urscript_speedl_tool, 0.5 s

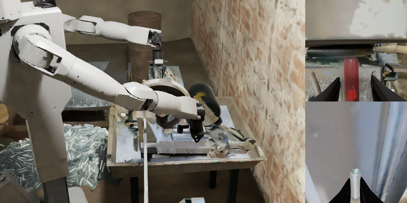R 238 1208 1676, 6 99 15, -3 -15 99, 12. L 29 915 1839, 2 93 -37, -100 0 -5, 43. Camera 1260, 0 50 87, 100 0 0

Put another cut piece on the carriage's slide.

speedl(in_tool([-0.005, -0.002, -0.006, 0.01, -0.01, 0.01]), a=5) # right
rq_move(175) # right
speedl(in_tool([0.000, 0.000, 0.000, 0.00, 0.00, 0.00]), a=5) # left
rq_move(133) # left
